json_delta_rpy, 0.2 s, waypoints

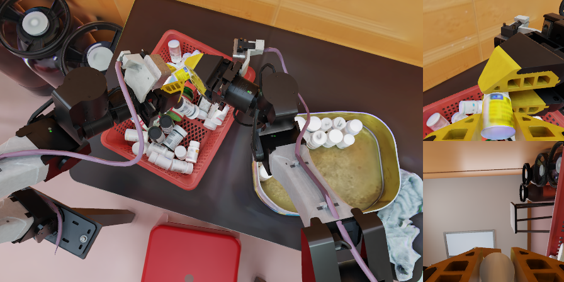R 391 155 175, 8 100 -1, -3 -1 -100, 22. L 354 171 182, 83 -45 -31, -48 -88 1, 24. Camera 164 8 768, 19 8 -98, 44 -90 1

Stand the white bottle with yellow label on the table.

{"right": {"position": {"x": -2.3, "y": -1.7, "z": -0.2}, "rotation": {"roll": 0.0, "pitch": -0.5, "yaw": 0.7}, "grip": 0.19}, "left": {"position": {"x": 0.6, "y": 0.3, "z": -1.9}, "rotation": {"roll": 0.1, "pitch": 0.2, "yaw": 0.2}, "grip": 0.43}}
